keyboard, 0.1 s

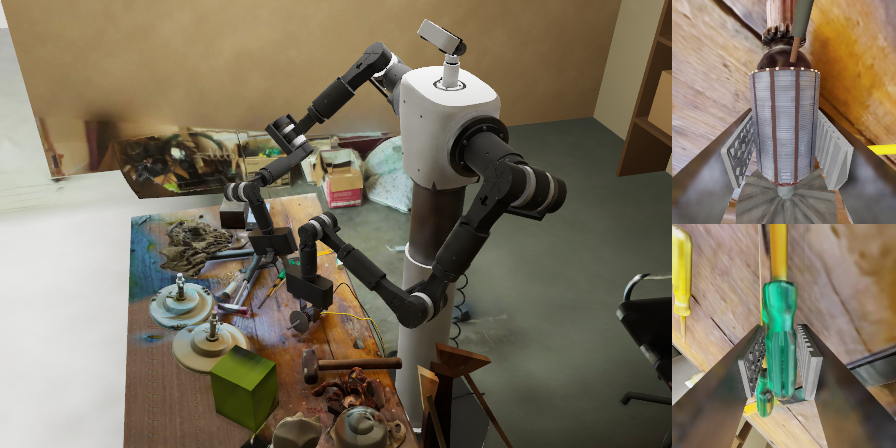R -166 1275 1610, 30 94 -13, -86 33 39, 24. L -75 1270 1393, 0 100 -1, 80 -1 -60, 38. Camera 1297, 0 56 83, 100 0 0

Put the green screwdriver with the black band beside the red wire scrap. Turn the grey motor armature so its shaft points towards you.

R> r13 w2 x24 L> a1 r2 x38
